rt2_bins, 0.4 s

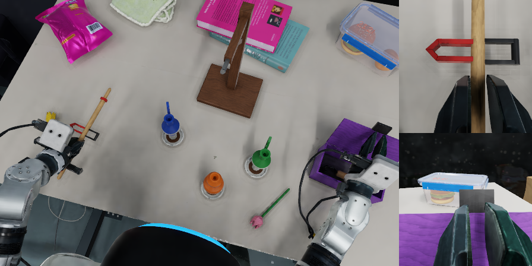R 385 -313 133, 97 -21 15, -21 -98 -2, 9. L 241 330 45, 73 -3 -68, -15 -98 -12, 11. Camera 88 -9 693, 36 9 -93, 25 -97 0

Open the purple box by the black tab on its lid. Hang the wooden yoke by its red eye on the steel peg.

0 128 128 128 128 128 128 226 140 114 141 160 98 93 255
